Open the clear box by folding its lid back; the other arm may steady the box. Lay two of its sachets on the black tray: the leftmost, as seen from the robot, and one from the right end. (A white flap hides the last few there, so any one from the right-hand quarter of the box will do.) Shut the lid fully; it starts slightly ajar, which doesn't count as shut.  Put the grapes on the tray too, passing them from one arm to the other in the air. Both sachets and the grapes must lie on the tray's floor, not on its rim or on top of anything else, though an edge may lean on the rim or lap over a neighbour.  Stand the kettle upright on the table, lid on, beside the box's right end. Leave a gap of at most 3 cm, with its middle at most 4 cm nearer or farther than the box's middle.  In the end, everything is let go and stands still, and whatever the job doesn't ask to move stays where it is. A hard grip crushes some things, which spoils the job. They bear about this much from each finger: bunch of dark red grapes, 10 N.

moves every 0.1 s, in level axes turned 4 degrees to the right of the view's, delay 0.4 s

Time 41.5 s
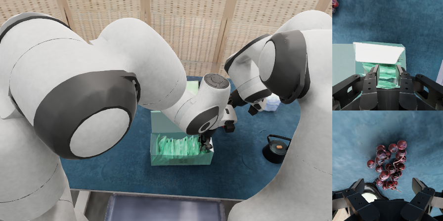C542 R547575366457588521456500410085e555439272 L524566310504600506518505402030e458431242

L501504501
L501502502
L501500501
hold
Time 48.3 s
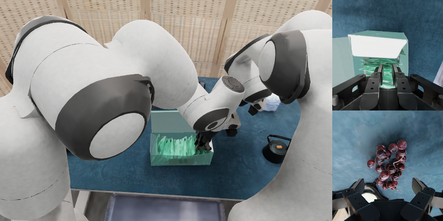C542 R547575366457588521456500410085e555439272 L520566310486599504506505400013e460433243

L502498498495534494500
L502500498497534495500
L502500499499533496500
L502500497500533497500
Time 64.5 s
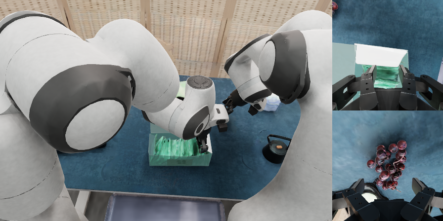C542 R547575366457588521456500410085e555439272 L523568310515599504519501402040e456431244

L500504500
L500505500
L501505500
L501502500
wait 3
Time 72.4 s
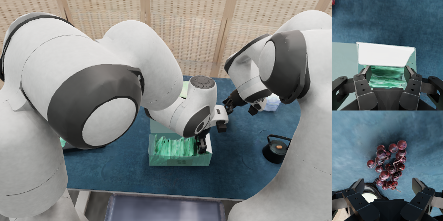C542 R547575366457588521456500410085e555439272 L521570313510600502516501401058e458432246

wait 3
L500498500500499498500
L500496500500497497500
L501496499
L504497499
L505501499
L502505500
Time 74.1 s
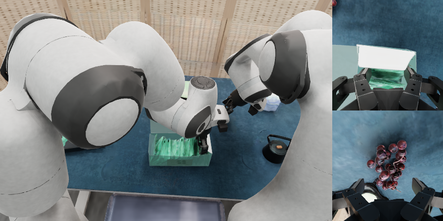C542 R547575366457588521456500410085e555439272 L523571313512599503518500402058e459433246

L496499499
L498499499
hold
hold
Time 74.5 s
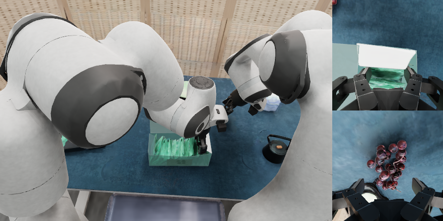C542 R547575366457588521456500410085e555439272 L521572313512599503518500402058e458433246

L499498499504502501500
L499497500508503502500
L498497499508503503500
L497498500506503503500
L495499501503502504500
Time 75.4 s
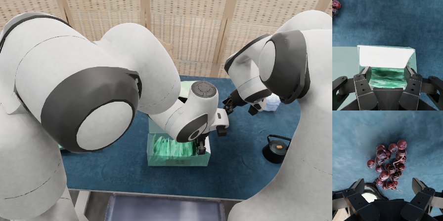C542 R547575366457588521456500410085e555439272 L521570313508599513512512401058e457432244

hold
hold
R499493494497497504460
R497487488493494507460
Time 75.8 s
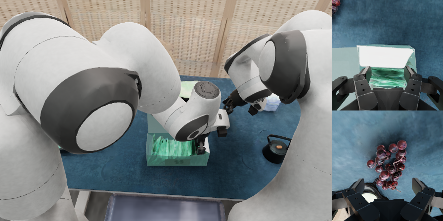C542 R547575366457588521456500410085e555439272 L520570313506599513512512401058e457431244

R498471478488490514460
R496462470484487519460
R495458466482485523471
R496460468482485522480
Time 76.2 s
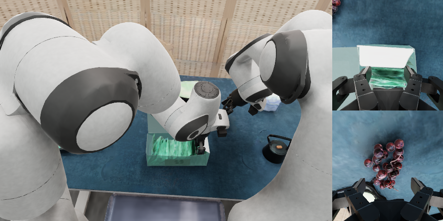C542 R546573363452586514461494408071e557438271 L520570313506599513512512401058e457431244

R491467470482485521490
R491470473483485520500
R484487479490491512500
R479502485498497504500
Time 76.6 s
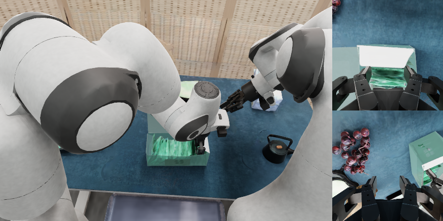C542 R544556349428567482487462408032e563438271 L520570313506599513512512401058e457431244

R478509489
R484506492
R496504500
hold
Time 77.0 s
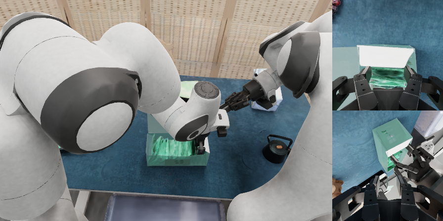C542 R538549339421548462508447415032e566442275 L520570313506599513512512401058e457432244

hold
hold
hold
hold
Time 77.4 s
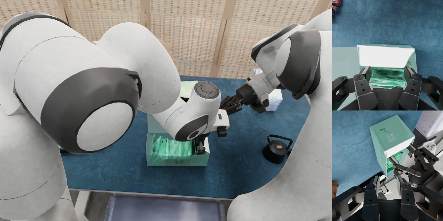C542 R534551337421549462508448415032e564441274 L520570313506599513512512401058e457432244

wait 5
R496503499
R491506498
R488508496
R488508496
R491506496
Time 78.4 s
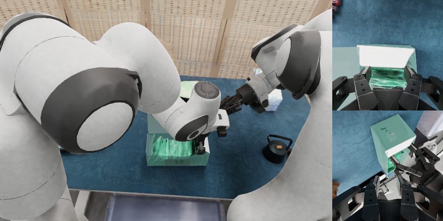C542 R534551337421549463508448415032e564441274 L520570313506599513512512401058e457432244

R493505497
R496502498500501499468
R498500500500501499468
R500499500500500500472
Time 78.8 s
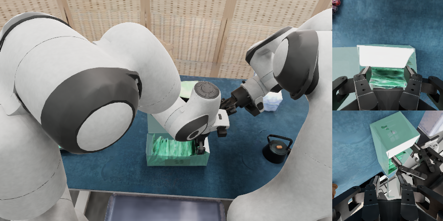C542 R529554336421549463508448415032e563441274 L520570313506599513512512401058e457432244

R500499500499500500482
R500500500499500500491
hold
hold
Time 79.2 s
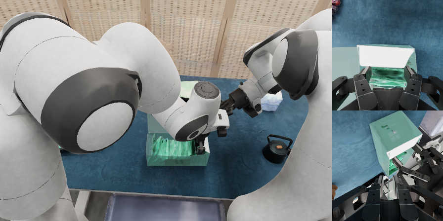C542 R528555335421549464507448415008e562441274 L520570313506599513512512401058e457432244

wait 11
R501500500 L499500500
L499500501
R502500500
R503500500 L499499502
R504500500
R505500500
R504500499
R505500499
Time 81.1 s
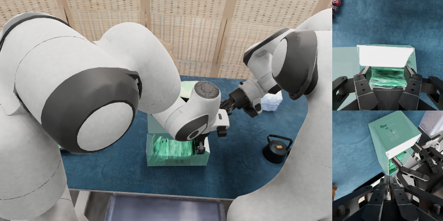C542 R528555335421549463507447415002e563441274 L520570313506599513512512401058e457432244

R503500499
R502500499
hold
hold
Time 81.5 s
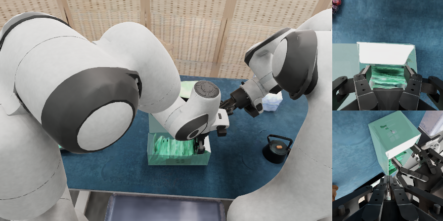C542 R530555336421549464507447415002e563441274 L520570314506599513512512401058e457432244

L500497500
L500496500
L502496500
L503498500
L504500501
L504501501
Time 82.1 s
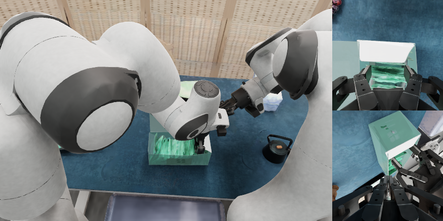C542 R530555336421549464507448415002e563441274 L520569314506599513512512401058e457431244

L503502501
L503503501
L502502501
L502502501
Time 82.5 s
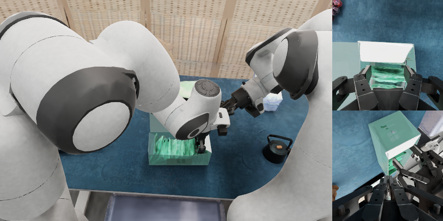C542 R530555336421549463507448415002e563441274 L520569314506599513512512401058e457431244

R501500500 L502501501
R502500500 L502500501
R503500500 L502500501
R504500501 L502500501
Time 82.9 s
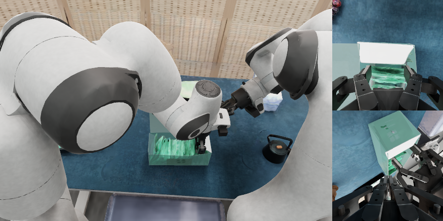C542 R530555336421549463507447415002e563441274 L520570313506599512512512401058e457432244

R503500501 L501500502
R503500501
R503500501
R504500501
R504500501
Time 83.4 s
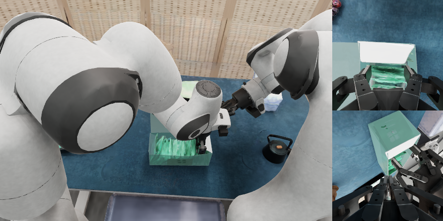C542 R531555335421549463507447415002e564441274 L521570314506599513512512401058e458432244

R503500501 L500499500
R502500501
R501500502
hold
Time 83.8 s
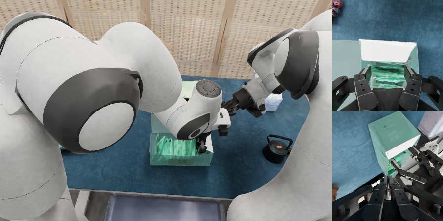C542 R532555335421549463507447415002e564441275 L521570314506599513512512401058e458432244

hold
hold
hold
hold
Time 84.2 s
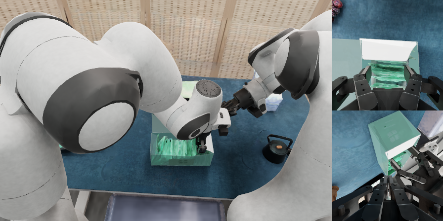C542 R532555335421549463507447415002e564441275 L521570314506599513512512401058e458432244

L499490500
L498481500
L498481498501512500460
L499489496503524500460
L500500496504530498460
L501501497504533497468
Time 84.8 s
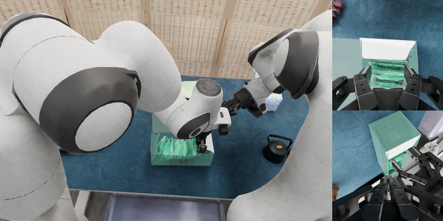C542 R533555336421549463507447415002e564441275 L521566314506599513512512401058e456431243

L500500497504533497477
L501499497504533497487
L502500496504534497500
L502501496505535498500
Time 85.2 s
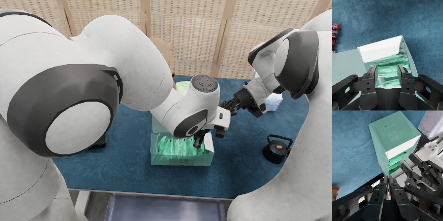C542 R533555336421549463507447415002e564441275 L521563313513598514469518407026e452429241

L501501497505532498500
L501501498502519498500
L500501498502521498500
L502500497504530498500
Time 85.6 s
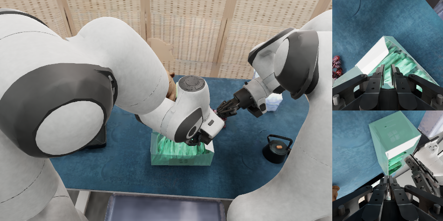C542 R533555336421549463507447415002e564441275 L521563311522597512428524435012e451429240

L502500497504532497500
L501501498502522498500
L501501499501513499500
L501501500501506500500
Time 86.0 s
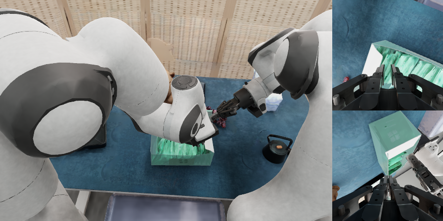C542 R532555336421549463507447415002e564441275 L522563310528596507409528469012e450429240

hold
hold
hold
L501505498500500499500
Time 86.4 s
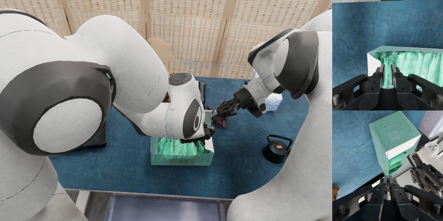C542 R532555336421549463507447415002e564441275 L522563309530595502405530492012e450429241

L502508495500500497500
L502511494501499497500
L501511494501499498500
L502510497
L502510499
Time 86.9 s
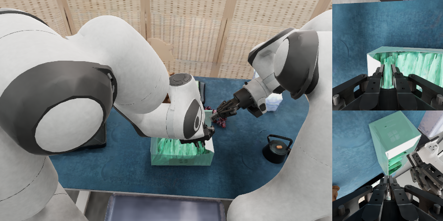C542 R532555336421549463507447415002e564441275 L522565308532595502406532492012e451429241

L501506501
L500502501
hold
hold
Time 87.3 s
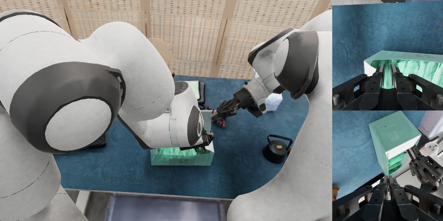C542 R532555336421549463507447415002e564441275 L523569306533594503406534491012e453430243

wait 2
L500500500500500500495
L500500500500500500495
L500501500500500503500
L500503500499500506500
L500504500499500509500
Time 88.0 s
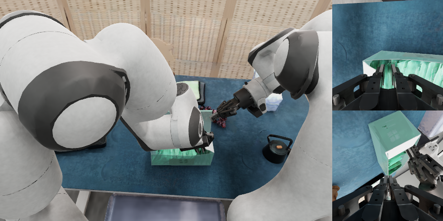C542 R532555336421549463507447415002e564441275 L523569307534594503406534491011e454430244

L499505501499500509500
L498506500499500511500
L497506500498500513500
L497504500498500517500
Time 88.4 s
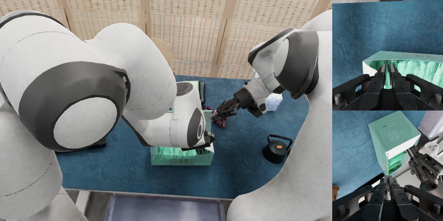C542 R532555336421549463507447415002e564441275 L523570307527596502404528491007e454431244

L498501502499500519500
L497500502499499519500
L498501502499499517500
L499501502500500510500
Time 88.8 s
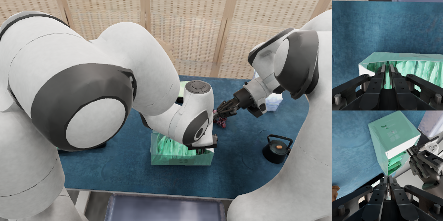C542 R532555336421549463507447415002e564441275 L523571306510599500401510492007e457432245

L500501502501500503500
L498501501
L498501500
hold
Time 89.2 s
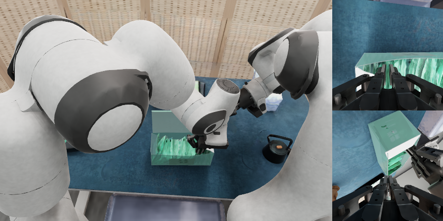C542 R532555336421549463507447415002e564441275 L522571306487599499401487491007e461433246

hold
hold
L498497500500500496506
L497494500500500493506
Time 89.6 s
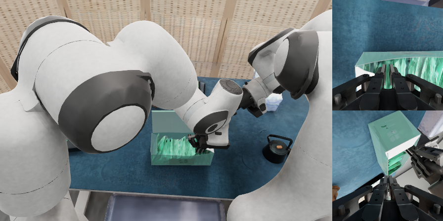C542 R532555336421549463507447415002e564441275 L522571307488599499401488491007e460433246

L496492501501500487500
L498492503501500484500
L500496503501500484500
L500499503501500485500
L503499501501500491500
hold
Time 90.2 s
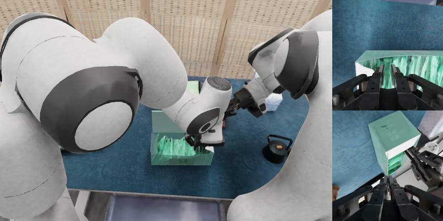C542 R532555336421549463507447415002e564441275 L521568308504600501401504491013e457431244

L502498500
L502498500
hold
hold
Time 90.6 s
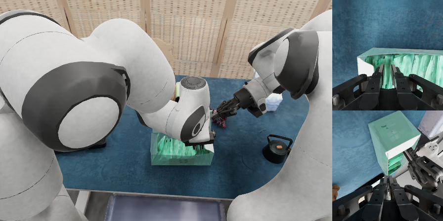C542 R532555336421549463507447415002e564441275 L521569308517598502402517491013e454430243

hold
hold
hold
hold
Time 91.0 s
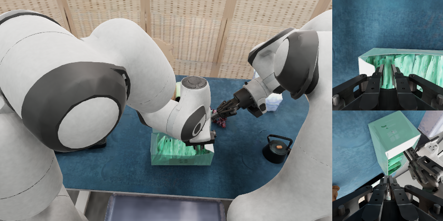C542 R532555336421549463507447415002e564441275 L521568308517598502402517491013e453430243

L501491501
L501483502
L501485503499487501540
L499495503498473502540
L501503502498469502540
L503501502499469502532
L501500503499469502523
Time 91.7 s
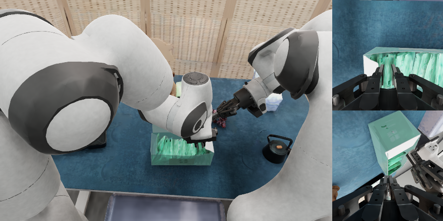C542 R532555336421549463507447415002e564441275 L522563309517598502403517482017e452429242

L501500504498469502514
L502502503498469502500
L502502504498469502500
L502502503498468502500
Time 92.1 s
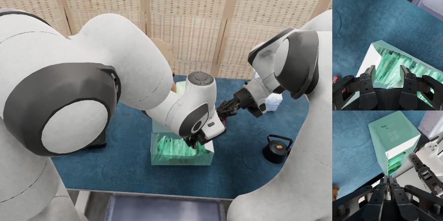C542 R532555336421549463507447415002e564441275 L522563310512599506422514439053e452429241

L502501503498469502500
L502501504498469502500
L503502503498469502500
L501502503498470502500
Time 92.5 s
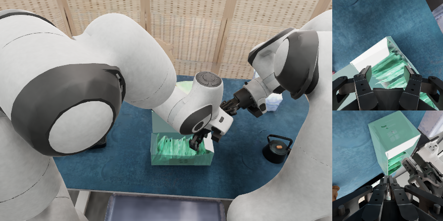C542 R532555336421549463507447415002e564441275 L522563311507600507460509409058e453430242

L502502502499472502500
L505505502499483502500
L507509502500493501500
L506511502500497500500
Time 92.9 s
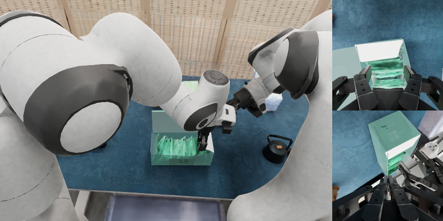C542 R532555336421549463507447415002e564441275 L522563312501600506506506400058e456431243

L505510500
L503505500
L503502500
hold
